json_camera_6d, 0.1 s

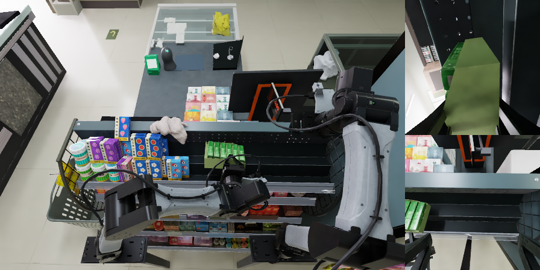R 308 -18 637, 0 11 99, 100 0 0, 98. L 98 96 772, 3 -59 81, -9 80 59, 45. Camera 825, -2 -54 -84
{"right": {"position": [0.308, -0.018, 0.637], "rotation": [0.000, -0.994, 0.109, 1.000, 0.000, 0.001], "gripper": 0.098}, "left": {"position": [0.098, 0.096, 0.772], "rotation": [0.996, 0.086, 0.029, -0.086, 0.801, 0.593], "gripper": 0.045}}

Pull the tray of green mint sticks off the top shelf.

{"right": {"position": [0.308, -0.018, 0.637], "rotation": [0.000, -0.994, 0.108, 1.000, 0.000, 0.001], "gripper": 0.098}, "left": {"position": [0.098, 0.096, 0.771], "rotation": [0.996, 0.086, 0.029, -0.086, 0.801, 0.593], "gripper": 0.040}}
